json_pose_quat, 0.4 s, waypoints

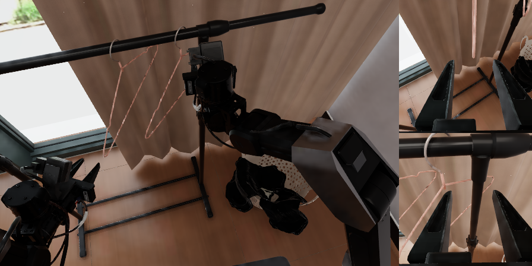R 520 -98 540, 98 -2 -17, -2 -100 1, 40. L 386 220 383, 84 -41 -36, -45 -89 -2, 39. Camera 75 3 1001, 49 -10 -87, -20 -98 0
{"right": {"position": [0.520, -0.098, 0.540], "rotation": [0.012, 0.765, -0.005, 0.643], "gripper": 0.040}, "left": {"position": [0.386, 0.220, 0.383], "rotation": [0.122, 0.801, -0.197, 0.553], "gripper": 0.039}}

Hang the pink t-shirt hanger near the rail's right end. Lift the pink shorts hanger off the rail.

{"right": {"position": [0.539, -0.053, 0.503], "rotation": [0.013, 0.771, -0.001, 0.637], "gripper": 0.039}, "left": {"position": [0.399, 0.212, 0.353], "rotation": [0.129, 0.806, -0.208, 0.538]}}
